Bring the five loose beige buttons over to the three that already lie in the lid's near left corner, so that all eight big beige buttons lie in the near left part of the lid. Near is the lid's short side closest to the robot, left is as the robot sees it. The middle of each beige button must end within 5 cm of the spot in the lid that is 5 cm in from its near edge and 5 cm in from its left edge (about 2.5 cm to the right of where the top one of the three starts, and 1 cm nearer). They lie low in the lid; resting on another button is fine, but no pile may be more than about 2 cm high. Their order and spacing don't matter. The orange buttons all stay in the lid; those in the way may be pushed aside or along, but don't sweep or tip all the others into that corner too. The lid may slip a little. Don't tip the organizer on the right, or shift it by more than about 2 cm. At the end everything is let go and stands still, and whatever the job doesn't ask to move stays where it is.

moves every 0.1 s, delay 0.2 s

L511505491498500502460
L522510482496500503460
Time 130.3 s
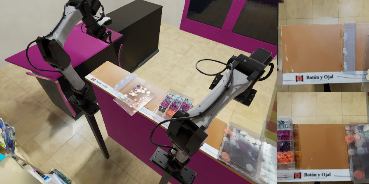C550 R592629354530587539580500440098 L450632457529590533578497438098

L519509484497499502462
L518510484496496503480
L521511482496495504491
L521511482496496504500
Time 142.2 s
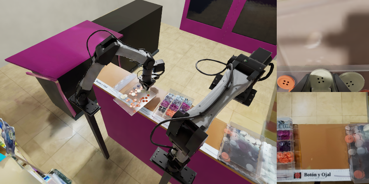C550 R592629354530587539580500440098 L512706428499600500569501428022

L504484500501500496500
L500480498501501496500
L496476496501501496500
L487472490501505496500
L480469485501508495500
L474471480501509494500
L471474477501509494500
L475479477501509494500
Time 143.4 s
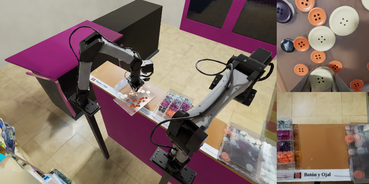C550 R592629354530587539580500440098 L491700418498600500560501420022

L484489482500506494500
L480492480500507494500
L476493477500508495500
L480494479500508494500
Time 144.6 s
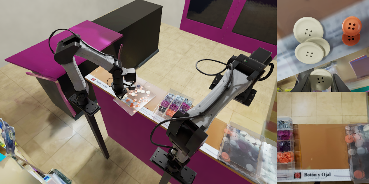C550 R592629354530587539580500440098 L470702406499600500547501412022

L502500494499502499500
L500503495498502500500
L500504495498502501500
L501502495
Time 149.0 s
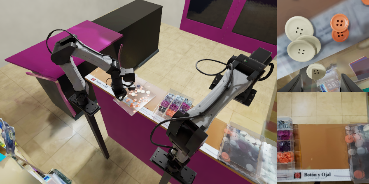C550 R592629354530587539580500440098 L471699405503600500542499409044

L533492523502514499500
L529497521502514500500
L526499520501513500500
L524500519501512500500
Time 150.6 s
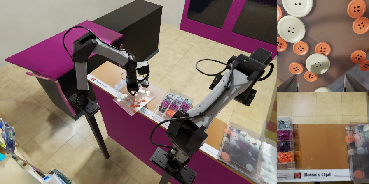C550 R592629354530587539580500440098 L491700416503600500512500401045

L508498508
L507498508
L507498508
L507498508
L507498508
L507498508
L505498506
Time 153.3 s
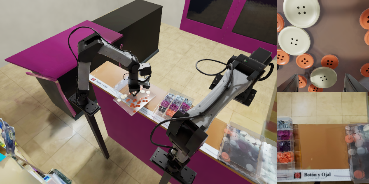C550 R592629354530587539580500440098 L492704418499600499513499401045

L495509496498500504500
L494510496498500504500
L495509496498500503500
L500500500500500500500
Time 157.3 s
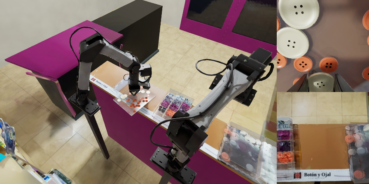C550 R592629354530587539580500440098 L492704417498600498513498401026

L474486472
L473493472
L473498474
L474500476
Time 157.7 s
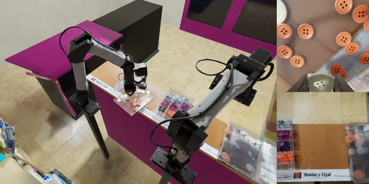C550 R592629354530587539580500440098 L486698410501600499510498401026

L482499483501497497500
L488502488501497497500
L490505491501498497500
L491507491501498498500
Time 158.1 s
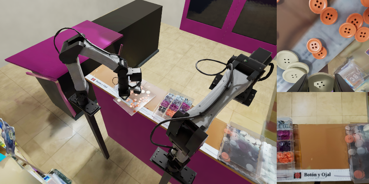C550 R592629354530587539580500440098 L478699403500600498510498400026

L491506492501499498500
L494502495501499497500
L495501497501499498500
L495502498502499500500
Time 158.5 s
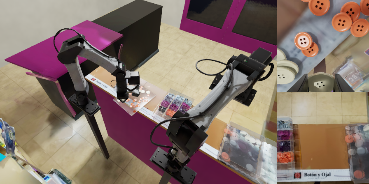C550 R592629354530587539580500439098 L476702401500600498510498401026

L495504498502499501500
L493507499501499502500
L493508500501499503500
L493506500
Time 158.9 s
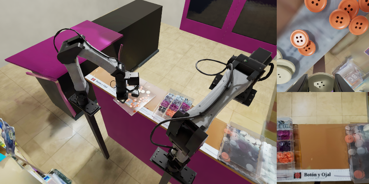C550 R592629354530587539580500439098 L475703400499600498510498401026

L494504500
L496502500
L495502500
L495502500
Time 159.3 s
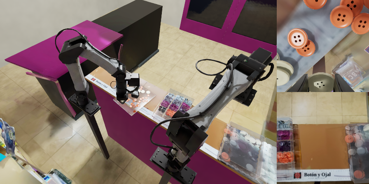C550 R592629354530587539580500439098 L474704400497600498510498401026

L496502500
L496502500
L495502500
L495502500
L496502500
L496502500
L496502500
L495502500
L496502500
L496501500
L497501500
L497501500
L497501500
L497501500
L497501500
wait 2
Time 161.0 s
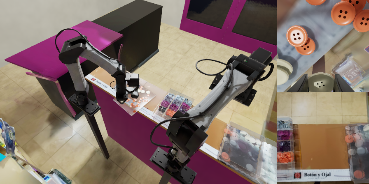C550 R592629354530587539580500439098 L473705400496600498511498401026

L501498501
L501498501
L501498501
L501498501501500499514
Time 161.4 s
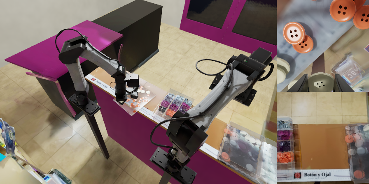C550 R592629354530587539580500439098 L473705400496600498511498401026

L501498501501500499508
L501498501
L501498502
L501498502
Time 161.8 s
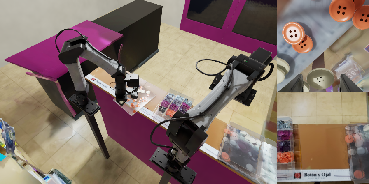C550 R592629354530587539580500439098 L473705400496600498512498401035

L501498501
L501498501
L505490502501500494500
L509481502502500490500
L512478505502502492511
L513481508501504496511
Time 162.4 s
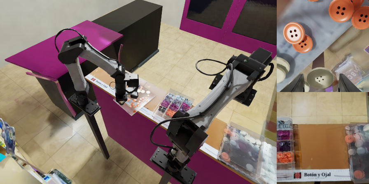C550 R592629354530587539580500439098 L474704400499600498512498401034

L522485516502511499506
L535485523502518498500
L529490520502515499500
L528494521502516500500
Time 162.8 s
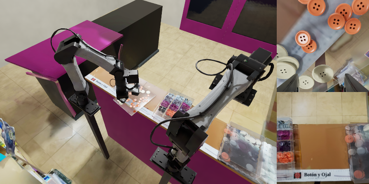C550 R592629354530587539580500439098 L480698402505600499505498400045

L530496524502517501500
L537496529502517500500
L537498530502518500500
L536499529502519500500
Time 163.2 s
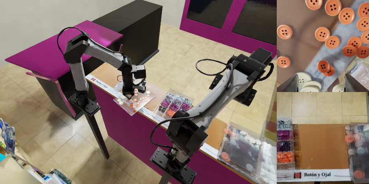C550 R592629354530587539580500439098 L488697408504600499493499400045

L534500527502518500500
L525500521501515501500
L521501519501514501500
L519502518501513500500
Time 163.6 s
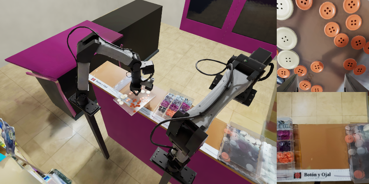C550 R592629354530587539580500439098 L499697415504600499478500402045

L519503517502512500500
L515503516502511501500
L513502514501510501500
L511501513501508501500
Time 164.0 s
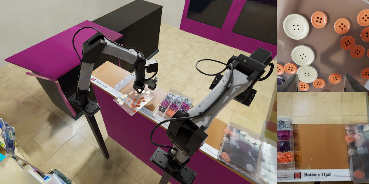C550 R592629354530587539580500439098 L504698419504600500468501405045

L510502512501507500500
L510504511501506500500
L509505512500506501500
L510505512500506501500
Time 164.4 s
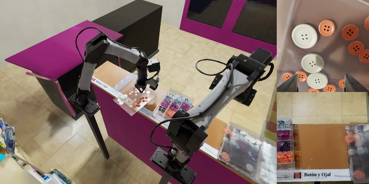C550 R592629354530587539580500439098 L506699421504600500461502408045

L508503510500505501500
L505502508500503500500
L504501507
L503501507
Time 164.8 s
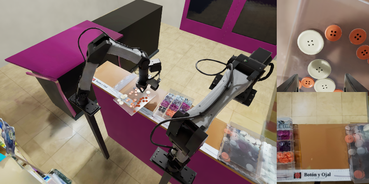C550 R592629354530587539580500439098 L508700422504600501457502410045

L503501507
L503501506
L503501506
L503501506
L503501506
L503501506
L502501505
L501501503
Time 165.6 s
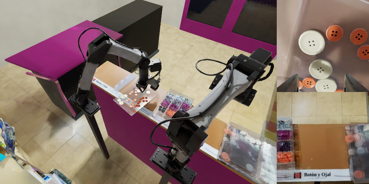C550 R592629354530587539580500439098 L509700423504600501457502410045

hold
hold
hold
hold
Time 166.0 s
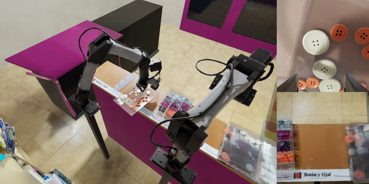C550 R592629354530587539580500439098 L509700424504600501456502410045

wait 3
L499503500500500501500
L498505500500500502500
L497507500500500503500
L497507500500500503500
L496507500500500503500
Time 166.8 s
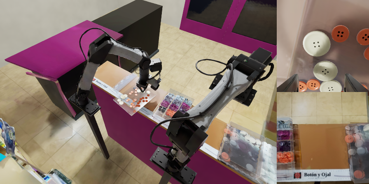C550 R592629354530587539580500439098 L509702424502600500456501410045

L496507500500500503500
L496507500500501503500
L496508500500501503500
L497507500
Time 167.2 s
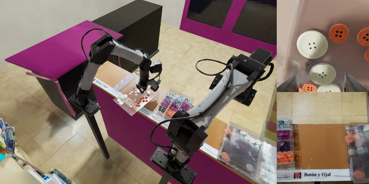C550 R592629354530587539580500439098 L508704423499600499456499410045

L497507500500500503500
L496508500500500503500
L497508500
L496508500500500503500
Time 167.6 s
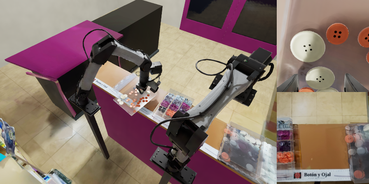C550 R592629354530587539580500439098 L507706423496600498455497411045

L495510499500500504500
L495512499500500504500
L500500500500500500500
hold
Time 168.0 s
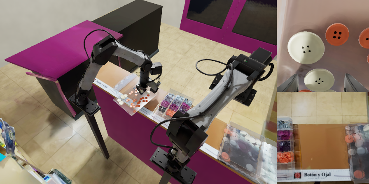C550 R592629354530587539580500439098 L507706423495600498456496411045

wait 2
L500501500500500500495
L500501500500500500495
L500501500500500500492
L500501500500500500492
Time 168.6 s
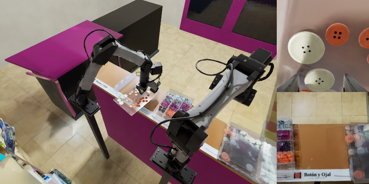C550 R592629354530587539580500439098 L507706423495600498456496411042

L500501500500500500492
L500501500500500500492
L500501500500500500492
L500501500500500500492
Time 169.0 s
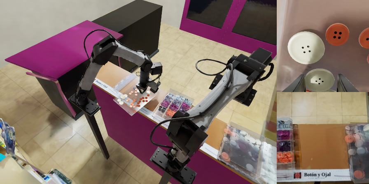C550 R592629354530587539580500439098 L507706423495600498456496411030

L500501500500500500492
L499501500500500500495
L502493500501500498495
L504485501501500496506
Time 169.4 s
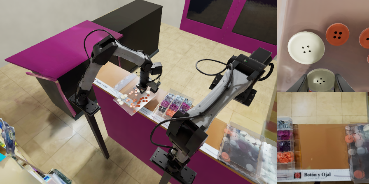C550 R592629354530587539580500439098 L507706423495600498456496411027

L500478497501499495500
L495472492501498495500
L485470482501494495500
L475473473501491496500
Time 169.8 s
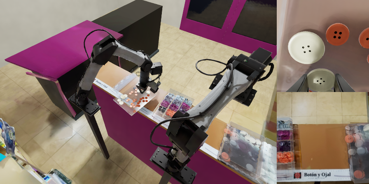C550 R592629354530587539580500439098 L507705423497600499455497411027

L473480471500490498500
L472486468500490498500
L470490468500489498500
L467492465500489497500
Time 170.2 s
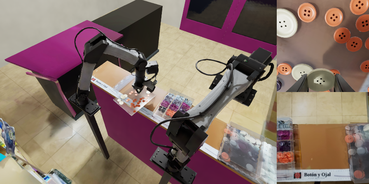C550 R592629354530587539580500439098 L499699416498600499462499408027

L477492474500491497500
L477495476500490497500
L477499476500489498500
L474500475500489499500
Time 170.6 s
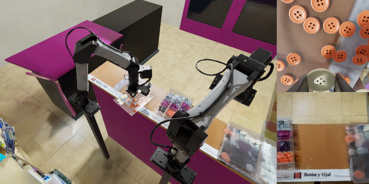C550 R592629354530587539580500439098 L492698408500600499467499405027

L480498480500491498500
L485501485500491497500
L487504488500493497500
L487505489500494499500
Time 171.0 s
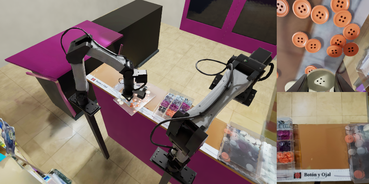C550 R592629354530587539580500439098 L485700402500600499475500403027

L488503491500495499500
L491502493500496500500
L492503495
L492504496500498502500
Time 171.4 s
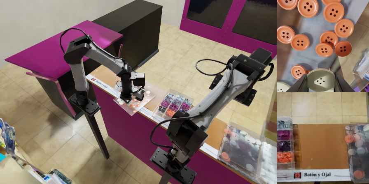C550 R592629354530587539580500439098 L483703400500600499479499402027

L490506496500499503500
L490506496500499504500
L490506496500499503500
L491505496
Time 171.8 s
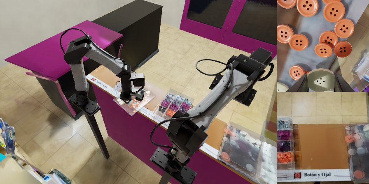C550 R592629354530587539580500439098 L483703400500600499480499402027

L492503496
L492503496
L492503496
L492503496
L492503496
L494502497
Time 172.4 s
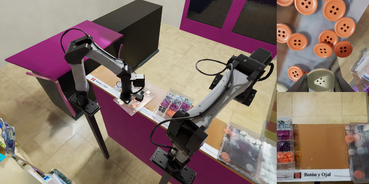C550 R592629354530587539580500439098 L482704400499600499480499402027

L497500499
hold
hold
L500498500
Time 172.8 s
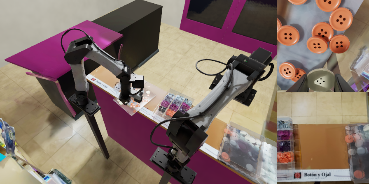C550 R592629354530587539580500439098 L480705399497600499481499402027

hold
L501498500
L501498500
L501498500
L501498500
L501498500
L501498500
L501498500
L501498500
L501498500
L501498500
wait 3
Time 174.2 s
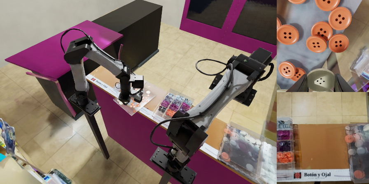C550 R592629354530587539580500439098 L480705399497600499481499402027

hold
L500499501500500500514
L500500501500500500508
hold
hold
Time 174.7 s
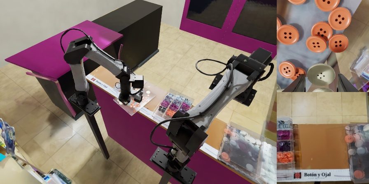C550 R592629354530587539580500439098 L480704399497600499481499402037

hold
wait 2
L504492500500500497500
L507484501501500493500
L510480505501499494510
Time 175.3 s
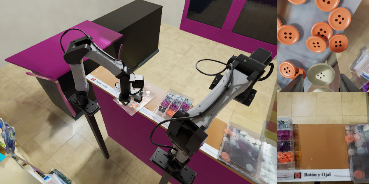C550 R592629354530587539580500439098 L480704399498600499481499402035

L510481510500498496510
L518485521500494499506
L527486531500491498500
L526491527500493498500
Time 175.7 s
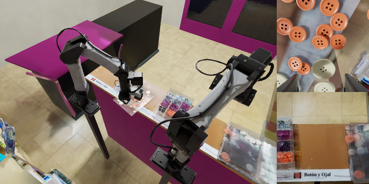C550 R592629354530587539580500439098 L482699401502600499484500401045

L523499528500495501500
L524501531500495502500
L527502535500494501500
L519501524500496501500
